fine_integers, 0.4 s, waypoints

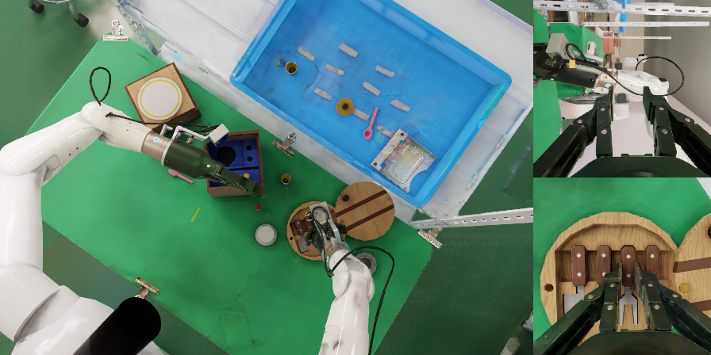R 510 -196 27, 26 29 -92, 82 -58 5, 16. L 453 -32 329, 23 -97 -1, 0 -1 100, 34. Camera 329 -141 1539, 13 10 -99, 60 -80 0
50954,-19616,2748,-26101,-13715,-5679,1573,45316,-3208,32878,15741,1840,1874,3376

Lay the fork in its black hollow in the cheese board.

51064,-19653,2571,-26108,-13707,-5692,71,45305,-3215,32853,15741,1837,1871,3444
